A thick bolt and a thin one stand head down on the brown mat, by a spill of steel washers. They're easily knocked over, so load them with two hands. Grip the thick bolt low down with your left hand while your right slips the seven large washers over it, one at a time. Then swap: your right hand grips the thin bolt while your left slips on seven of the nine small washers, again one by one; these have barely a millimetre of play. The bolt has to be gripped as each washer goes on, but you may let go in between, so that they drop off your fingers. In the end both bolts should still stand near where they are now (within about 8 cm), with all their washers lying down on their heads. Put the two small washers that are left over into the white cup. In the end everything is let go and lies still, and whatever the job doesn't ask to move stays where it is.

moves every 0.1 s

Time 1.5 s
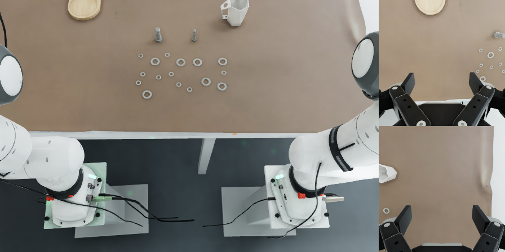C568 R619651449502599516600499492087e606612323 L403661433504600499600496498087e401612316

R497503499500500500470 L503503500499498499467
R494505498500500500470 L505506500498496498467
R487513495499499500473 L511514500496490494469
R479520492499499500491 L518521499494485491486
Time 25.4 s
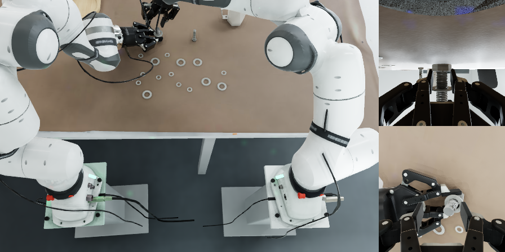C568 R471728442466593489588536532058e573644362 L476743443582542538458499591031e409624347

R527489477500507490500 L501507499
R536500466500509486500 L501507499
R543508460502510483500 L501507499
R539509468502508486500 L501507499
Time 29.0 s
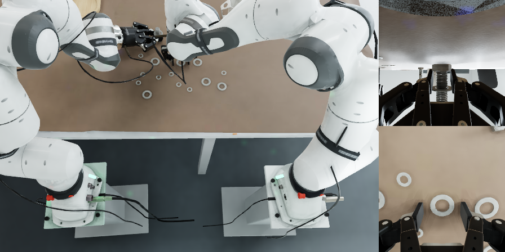C568 R497747413500600500600500508058e576626343 L476743443582542538458499591031e409624347

R500503503 L501507499
R499502502 L501507499
R499502502 L501507499
R500502502 L501507499
R499502502 L501507499
R499502502 L501507499
R499502501 L501507499
R499502501 L501507499
R500502501 L501507499
L501507499
L501507499
R500502499 L501507499
R500502499 L501507499
R500500499 L501507499
R500499499 L501507499
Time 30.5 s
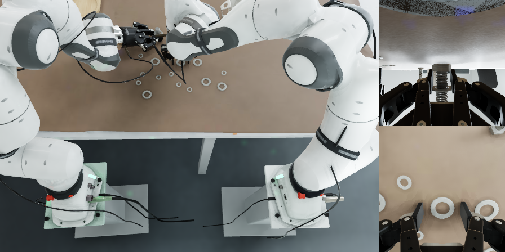C568 R496747414500600500600500508058e575626343 L476743443582542538458499591031e409624347

R500498499499500500460 L501507499
R500498499499500500460 L501507499
R501498499499500500460 L501507499
R502497496499500500463 L501507499
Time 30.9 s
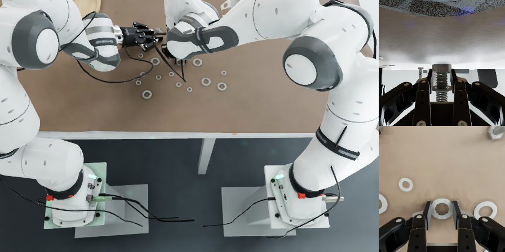C568 R496746415500600501600500508035e575626343 L476743443582542538458499591031e409624347

R502497495499500500465 L501507499
R502497495499500500465 L501507499
R502494495499500500465 L501507499
R502491495 L501507499
R501482496 L501507499
R500472498 L501507499
R495464507498497503490 L501507499
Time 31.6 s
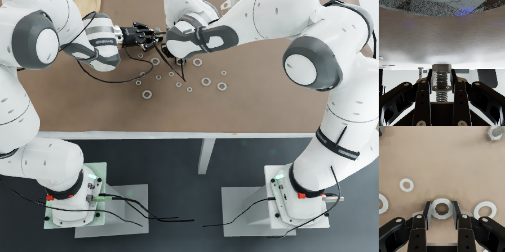C568 R496745415500600501600500508035e576626343 L476743443582542538458499591031e409624347

R491457515497495507490 L501507499
R486456523496492511490 L501507499
R482459528495489513490 L501507499
R484469520495491511490 L501507499
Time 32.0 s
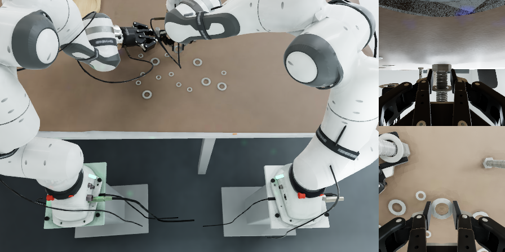C568 R493736424493600501599507513035e577627345 L476743443582542538458499591031e409624347

R480473521494490512490 L501507499
R475475522493489514490 L501507499
R478477516494490512490 L501507499
R477474521494490514490 L501507499
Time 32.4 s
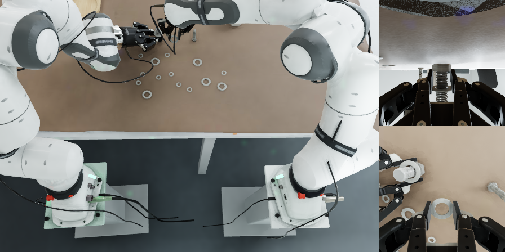C568 R489733433484599498597516519035e577631350 L476743443582542538458499591031e409624347

R476472521494489514490 L501507499
R477471516494490513490 L501507499
R477471515494490513490 L501507499
R477472512495491512490 L501507499
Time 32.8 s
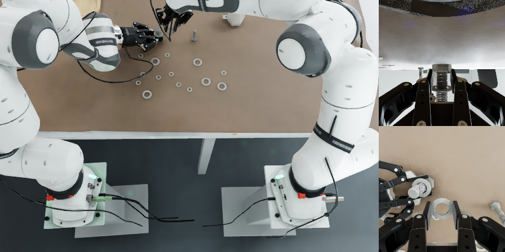C568 R486730440477597495594524525035e576636356 L476743443582542538458499591031e409624347

R478473509495491512490 L501507499
R480475504496492511490 L501507499
R480477499496493509490 L501507498
R480478495496494508490 L501507499
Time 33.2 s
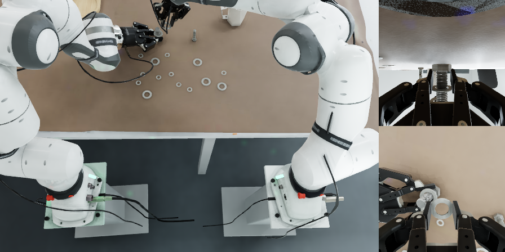C568 R482729444473596493592528527035e576640359 L476743443582542538458499591031e409624347

R480479492496494507490 L501507498
R479479492497494507490 L501507499
R482479492497495507490 L501507499
R482480490497495506490 L501507499
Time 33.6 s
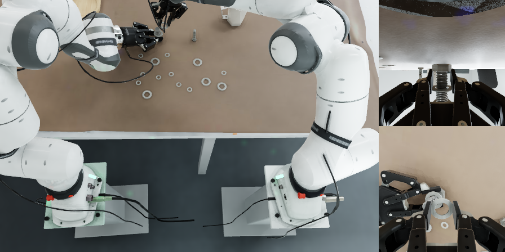C568 R480729445471595492591530528035e575642361 L476743443582542538458499591031e409624347

R482480489497495506490 L501507498
R484480488497495505490 L501507499
R486479489498495505490 L501507498
R488479490498496505490 L501507498
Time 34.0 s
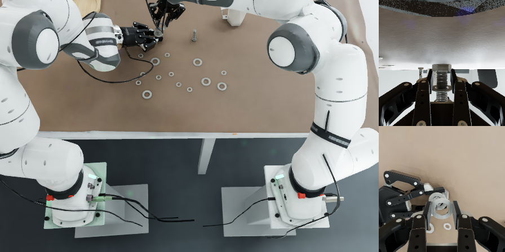C568 R478730444471595491591531529035e574643361 L476743443582542538458499591031e409624347

R490478491498496505490 L501507499
R491478491498496505490 L501507498
R491478491498496505490 L501507498
R493481491498496504490 L501507498
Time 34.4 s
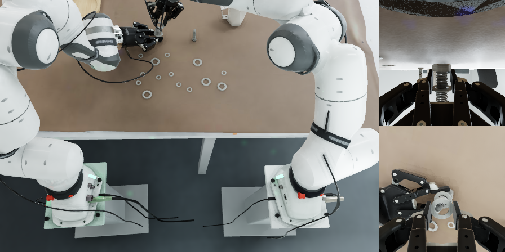C568 R476727443469594490590533530035e574643361 L476743443582542538458499591031e409624347

R497486493498497503490 L501507499
R501491495 L501507498
R504496497 L501507499
R504498498 L501507499
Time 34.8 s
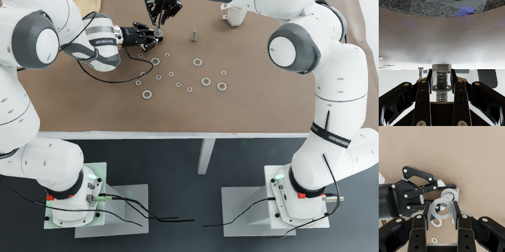C568 R475725443467593488588536531035e574643361 L476743443582542538458499591031e409624347

R504499498 L501507498
R502500497 L501507498
R502501497 L501507499
R502501497 L501507498
R502502497 L501507498
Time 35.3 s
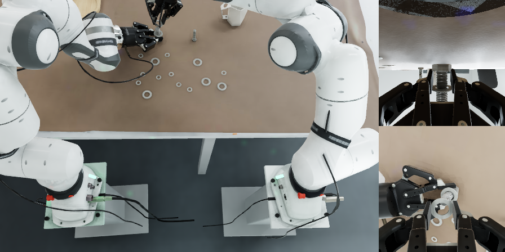C568 R475724442467593487588536531035e574642361 L476743443583542538458499591031e409624347

R502501498 L501507498
L501507498
L501507498
L501507498
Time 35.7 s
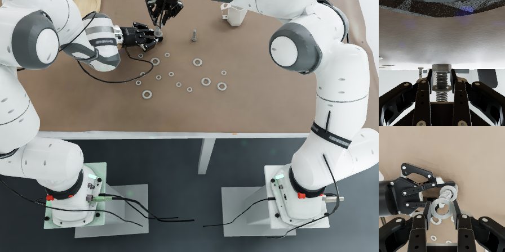C568 R476724442467594487588535531035e574642361 L476743443583542538458499591031e409624347

L501507498
R499501501 L501507498
R498501501 L501507498
R498501502 L501507498
R498500502 L501507498
R499500502 L501507498
R499501501 L501507498
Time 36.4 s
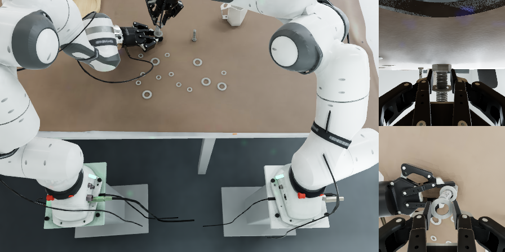C568 R476724442467594487588535531035e575642361 L476743443583542538458499591031e409624347

L501507498
L501507498
L501507498
R499506501 L501507498
R499511502 L501507498
R499513502 L501507498
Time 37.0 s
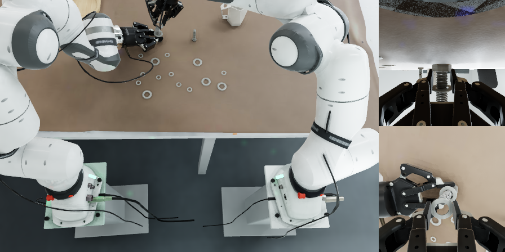C568 R476725442467594488588535531035e575642361 L476743443583542538458499591031e409624347

R498514502 L501507498
R498513503 L501507498
R497512503 L501507498
R496511504 L501507498
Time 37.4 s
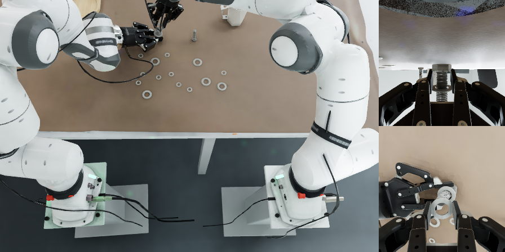C568 R476728441467594488588535531035e575642361 L476743443583542538458499591031e409624347

R496511504 L501507498
R494510504 L501507498
R493510503 L501507498
R491509503 L501507498
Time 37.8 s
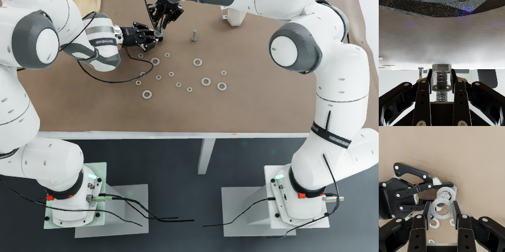C568 R475729441467594488588535531035e574642361 L476743443583542538458499591031e409624347

R490509503 L501507498
R490509503 L501507498
R490509503 L501507498
R491510504 L501507498
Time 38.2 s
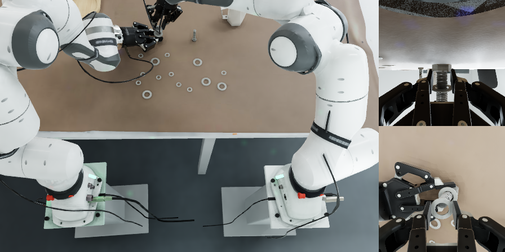C568 R475729441467594488588535531035e574642361 L476743443583542538458499591031e409624347

R492511504 L501507498
R493513504 L501507498
R495515504 L501507498
R495514504 L501507498
R495514504 L501507498
R495514504 L501507498
R495514503 L501507498
R495514503 L501507498
R495514502 L501507498
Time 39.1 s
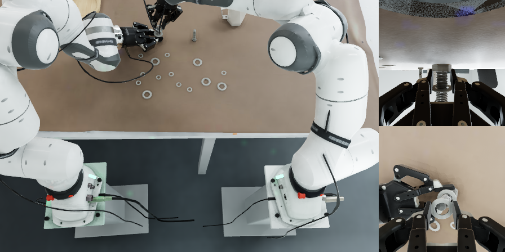C568 R474730442466593489588536531035e574643361 L476743443583542538458499591031e409624347

R495512501 L501507498
R496509499 L501507498
R498506500 L500507498
L500507499
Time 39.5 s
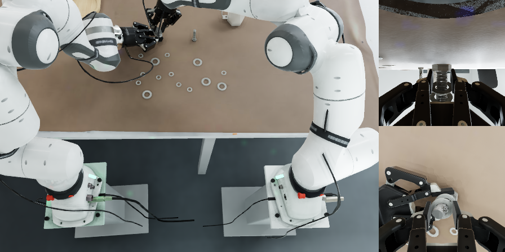C568 R474735441467593488588536530035e573645362 L476743443583542538459499591031e409624347

R499494501 L500507499
R499490500 L500507499
R499490500 L500507499
R499492500 L500507499
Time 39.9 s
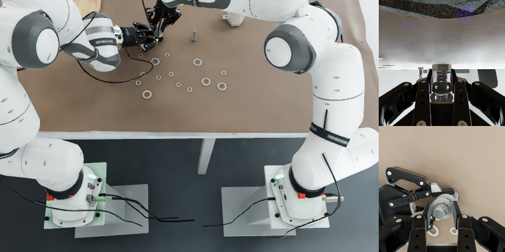C568 R473734442467594487588535531035e573645362 L476743443583542538459499591031e409624347

R499495500 L500507499
R499496500 L500507499
R500497500 L500507499
R500497500 L500507498
R500498500 L501507498
R500498500501500500514 L501507498
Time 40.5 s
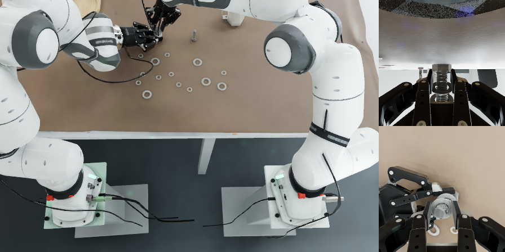C568 R473733442467594487588535531035e572645362 L476743443583542538458499591031e409624347

R500498500501500500512 L501507498
R500498500501500500512 L501507498
R501499500501501500506 L501507498
R505498502501501499511 L501507498
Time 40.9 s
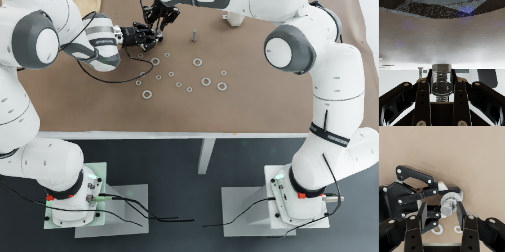C568 R472732441466593488588536532048e572645362 L476743443583542538458499591031e409624347

R507496503500501499511 L501507498
R510487501500502499509 L501507498
R513479498 L501507498
R525484489500505494500 L501507498
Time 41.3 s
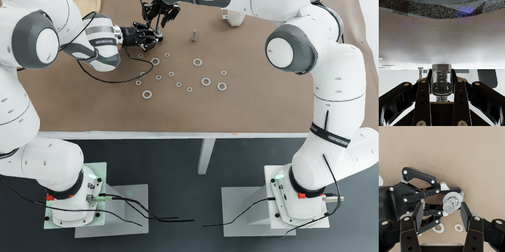C568 R472728442466593489588536533058e573643361 L476743443583542538458499591031e409624347

R537494479500507491500 L501507498
R540503475500508490500 L501507498
R547511471500509488500 L501507498
R551514471501510487500 L501507498
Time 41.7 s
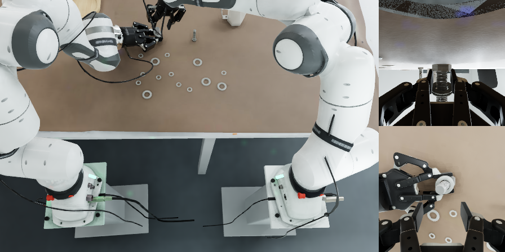C568 R479726436472596491591529528058e575636356 L476743443583542538458499591031e409624347

R552515471502510487500 L501507498
R554515470503510488500 L501507498
R554514469503511488500 L501507498
R554513469503511488500 L501507498
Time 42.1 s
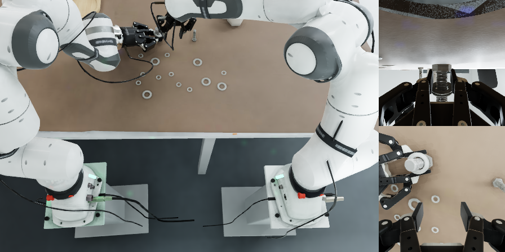C568 R490730428482598493596519522058e579628348 L476743443583542538458499591031e409624347

R554513469503511488500 L501507498
R553512469504511488500 L501507498
R547511473504510489500 L501507498
R543512475504510490500 L501507498
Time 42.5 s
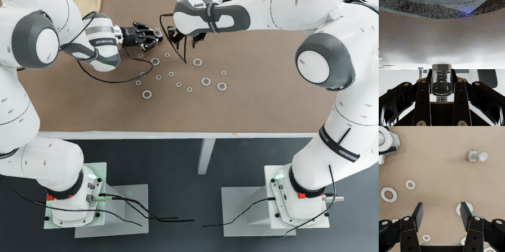C568 R501733421492600496598509516058e581623342 L476743443583542538458499591031e409624347

R541514477504510490500 L501507498
R534518482503508493500 L501507498
R528522487502506495500 L501507498
R521524492502504498500 L501507498
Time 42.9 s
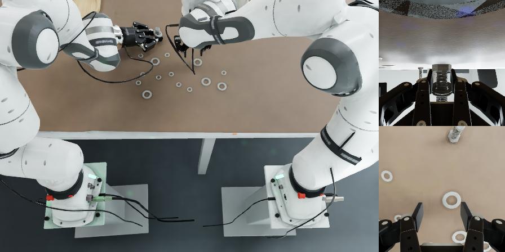C568 R509738415499600498599502511058e583620337 L476743443583542538458499591031e409624347

R516523496502504498500 L501507498
R513518498502504499500 L501507498
R510516499501503499500 L501507498
R509515500501503499500 L501507498
